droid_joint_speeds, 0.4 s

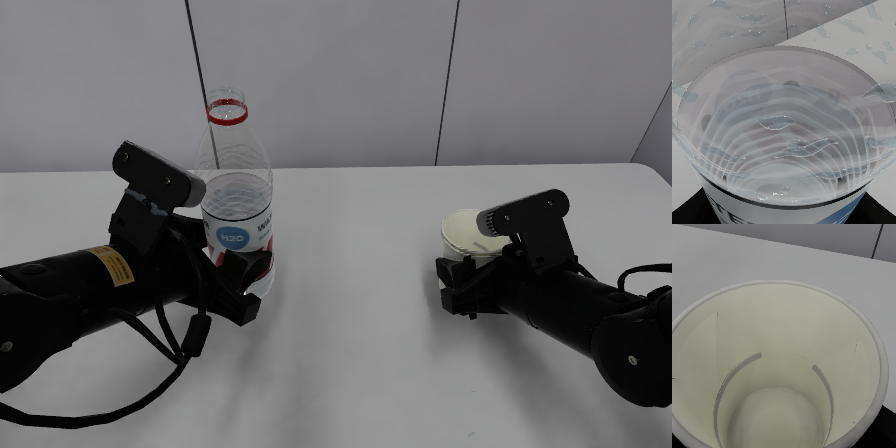R joints 20 107 -29 0 -44 -1, 386 -163 90, 84 31 -45, 35 -94 0, 57. L joints -34 93 -33 -2 -30 10, 351 83 145, 76 -48 -44, -58 -81 -11, 56. Camera 25 -15 446, 77 0 -64, 0 -100 0

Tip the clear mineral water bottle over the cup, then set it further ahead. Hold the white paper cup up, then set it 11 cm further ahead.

[0.46, -0.14, 0.16, 0.03, -0.02, 0.00, 0.45, -0.07, 0.39, -0.65, -0.10, 0.13, 1.07, 0.46]
